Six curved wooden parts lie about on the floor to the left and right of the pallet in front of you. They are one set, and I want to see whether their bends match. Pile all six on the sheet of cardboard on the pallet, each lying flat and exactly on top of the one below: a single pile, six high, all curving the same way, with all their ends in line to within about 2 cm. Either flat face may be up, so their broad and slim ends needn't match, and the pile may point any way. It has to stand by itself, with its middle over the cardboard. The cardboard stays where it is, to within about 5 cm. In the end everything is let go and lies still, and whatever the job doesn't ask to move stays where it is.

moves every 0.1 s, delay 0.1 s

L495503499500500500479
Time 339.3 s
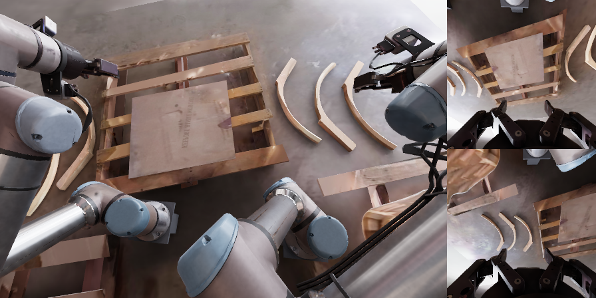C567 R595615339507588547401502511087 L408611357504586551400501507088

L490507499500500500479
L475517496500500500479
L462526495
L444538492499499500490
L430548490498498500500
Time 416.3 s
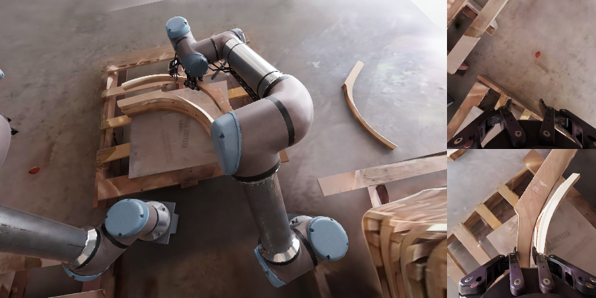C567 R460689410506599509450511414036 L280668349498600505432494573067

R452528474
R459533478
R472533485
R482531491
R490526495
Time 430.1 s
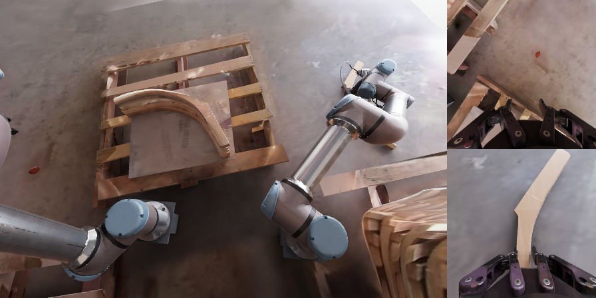C567 R685768446499598518600502494036 L280668349498600505432494573067

R498476497
R497455496
R497436496
R490417493
R483404491
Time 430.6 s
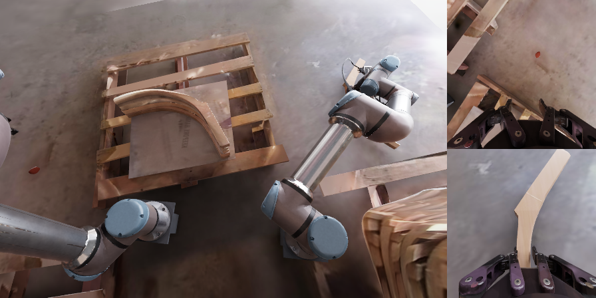C567 R684758445499598517600502494036 L280668349498600505432494573067

R468398489501503500490
R455397487501506500490
R440404485501510500490
R429412484500514500490
R419424484500520500490
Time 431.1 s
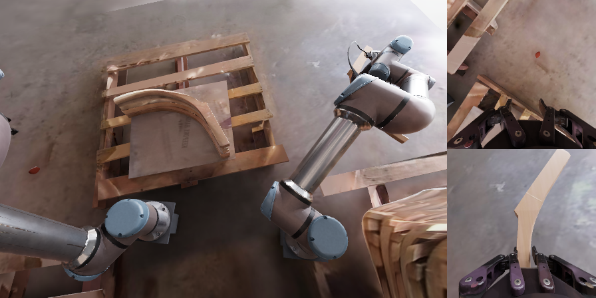C567 R672730442500598518599503488036 L280668349498600505432494573067

R413434484500524501490
R409442484501527501490
R408448484501530501490
R407451484501531501490
R407453484501532501490
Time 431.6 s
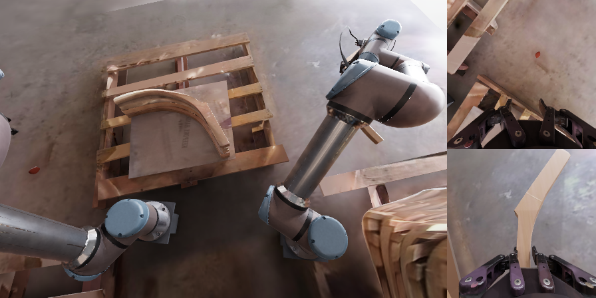C567 R645712438503598517593504463036 L280668349498600505432494573067

R407454484501532501490
R407454484502533501490
R407454484502533501490
R407454484502533501490
R406455484502533501490
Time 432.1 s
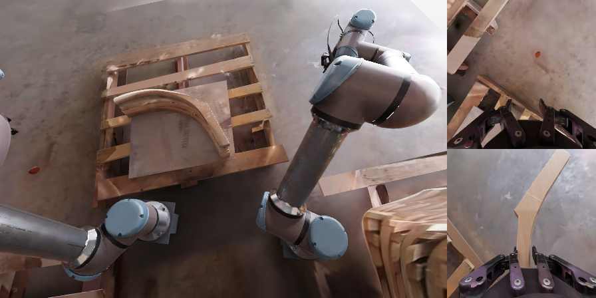C567 R617699435508598517575505434036 L280668349498600505432494573067

R405457483502533501490
R405460483502533501490
R404462483502533501490
R403466482502533501490
R402470482502532501490
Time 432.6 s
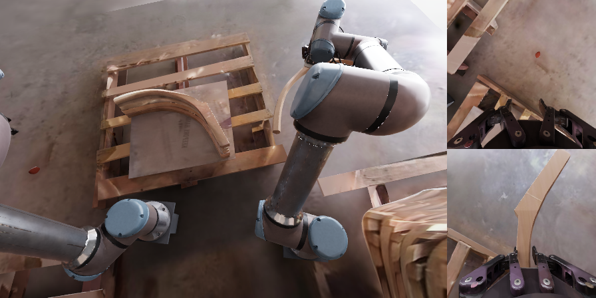C567 R591688431512598515551507414036 L280668349498600505432494573067

R401474481502532501490
R400478480502532500490
R399482480502533500490
R399485480502533500490
R399489480502533500490
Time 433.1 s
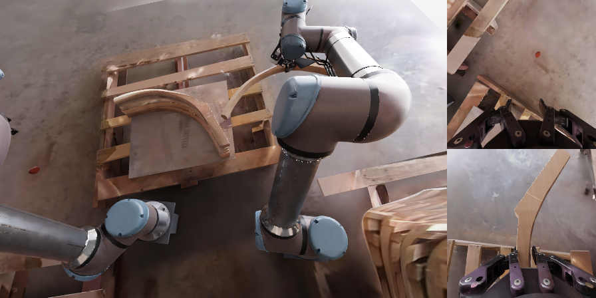C567 R561682427516598512519509402036 L280668349498600505432494573067

R398492480503533500490
R398495480502533500490
R398498480502533500490
R397498480502532499490
R397498479502531499490
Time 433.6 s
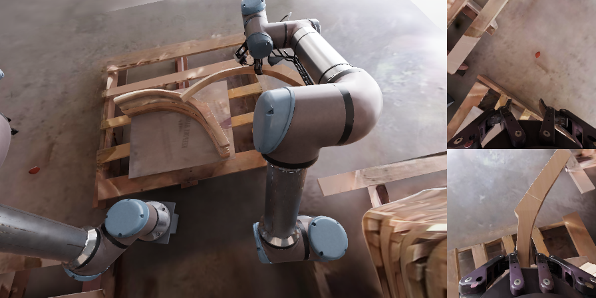C567 R530680422519598508485511402036 L280668349498600505432494573067

R394498479502528499490
R392498478502526499490
R393499478501521499490
R394499478501517499490
R403499480501512500490
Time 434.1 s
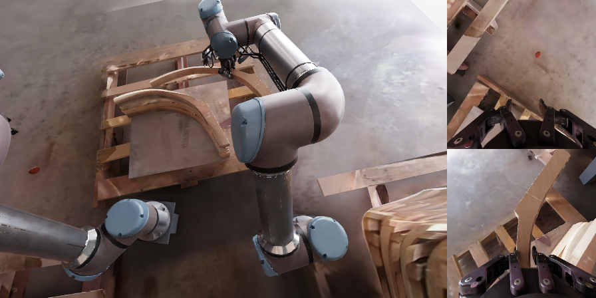C567 R498680417522598504458513410036 L280668349498600505432494573067

R410499482501508500490
R424499485500505500490
R436499487
R452499490
R464499492
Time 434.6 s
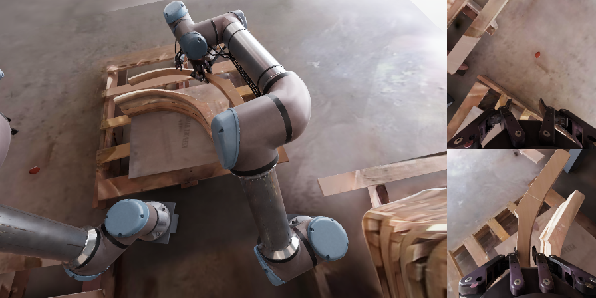C567 R471680412522597502450513414036 L280668349498600505432494573067

R477498495
R487498497
R493498498
R497499499
R498499499
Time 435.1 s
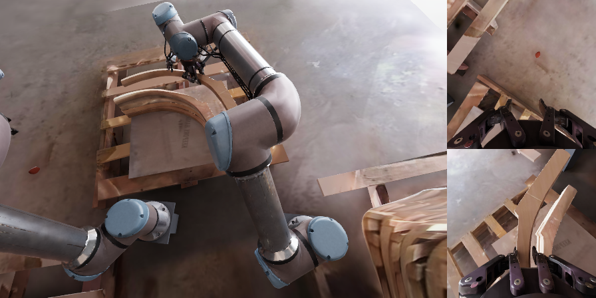C567 R465680411522597502450513414036 L280668349498600505432494573067

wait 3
R495499497
R490500495
R476503488
R464506481
R453512475
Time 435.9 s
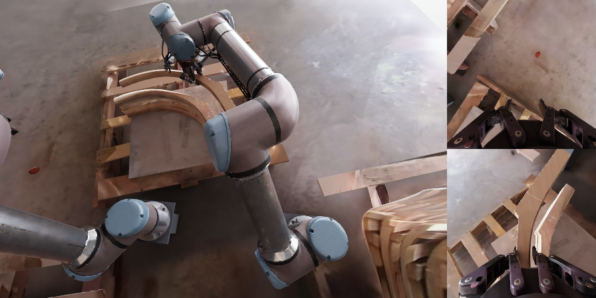C567 R463680410522597502450513414036 L280668349498600505432494573067

R447518471
R453525475
R461531479501501500490
R474531486
R484529492
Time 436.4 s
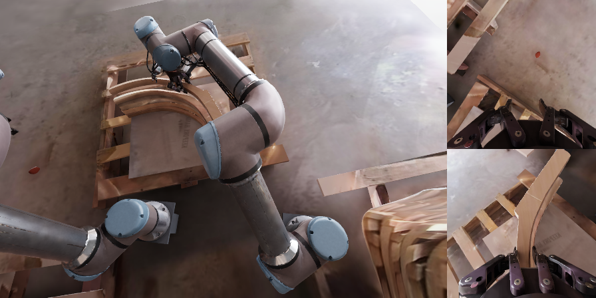C567 R449685403522597502450513415036 L280668349498600505432494573067

R492526495
R496521498
R498515499
R499510499
R500506500
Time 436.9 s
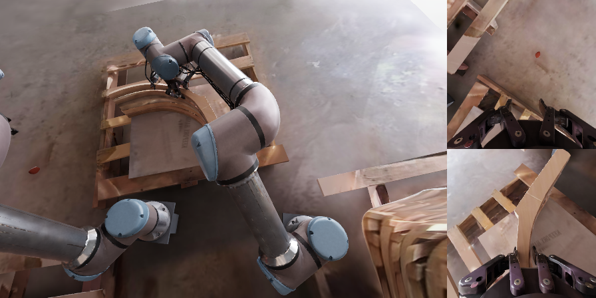C567 R445692401522597503449514415036 L280668349498600505432494573067

R500503500
R501502500
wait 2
R501502500
R501502501
R501502501
R501502501
R501503501
R501503500
R501504500
R501504500
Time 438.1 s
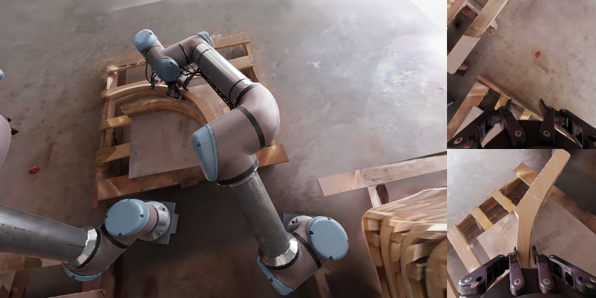C567 R445694401522598503449514415036 L280668349498600505432494573067

R501504500
R501504500
R501504500
R501504500
R501504501
